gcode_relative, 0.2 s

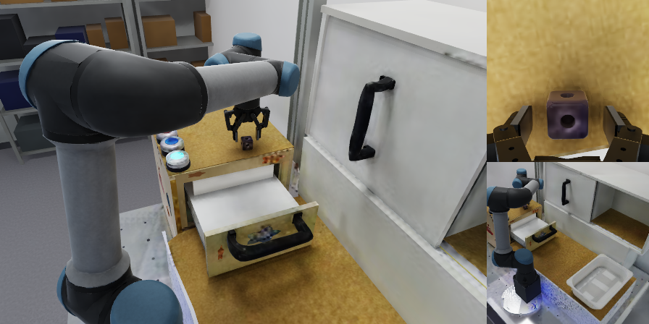R 373 451 265, 1 0 -100, 98 -21 1, 58. Camera 40 -358 768, 30 77 -57, 93 -37 0

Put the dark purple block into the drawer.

G91 G1 X-0.1 Y-0.2 Z-2.8 A-0.1 B0.1 C0.2 S58.1
